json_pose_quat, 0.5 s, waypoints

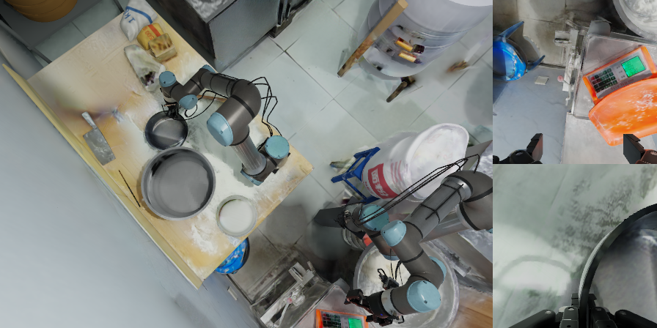R 146 -824 41, 21 5 -98, 95 21 22, 11. L 374 322 431, 50 -3 -87, 3 100 -2, 88. Camera 358 -181 1541, -15 -11 -98, -61 79 0
{"right": {"position": [0.146, -0.824, 0.041], "rotation": [0.069, 0.622, 0.775, 0.085], "gripper": 0.011}, "left": {"position": [0.374, 0.322, 0.431], "rotation": [0.256, 0.012, 0.966, -0.012], "gripper": 0.088}}

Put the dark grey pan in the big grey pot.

{"right": {"position": [0.140, -0.832, 0.164], "rotation": [0.066, 0.623, 0.775, 0.089], "gripper": 0.000}}
